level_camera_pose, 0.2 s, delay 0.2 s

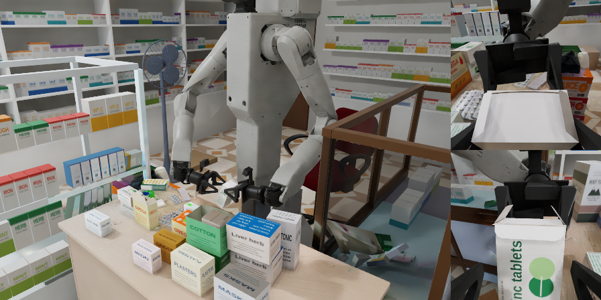R -23 678 1386, 89 13 -43, -44 1 -90, 81. L 23 673 1357, -83 9 55, 55 4 83, 69. Base. Head 0 66. Camera 813, 0 34 94, 100 0 0
R494670597589513457456501410081 L506668589417509555555504583069 B500500500 E500500

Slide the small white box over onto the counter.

R492670598588515456455502411082 L506668589417509555555504583066
